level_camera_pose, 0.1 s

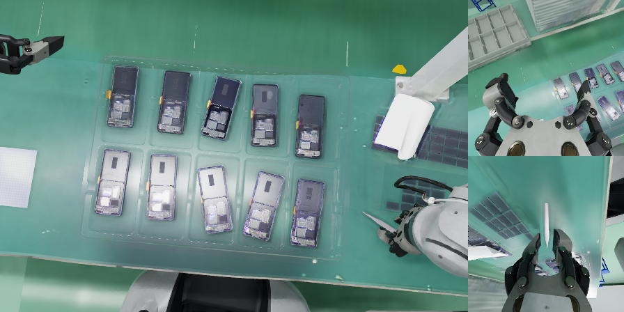R 302 822 -12, 0 100 0, -53 0 -85, 24. L -294 561 279, 34 56 76, 91 3 -42, 121. Camera 847, 0 99 15, 100 0 0
R576706247500600500447500415024 L426640320534556576591503458121

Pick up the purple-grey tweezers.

R575707247500600500447500415024
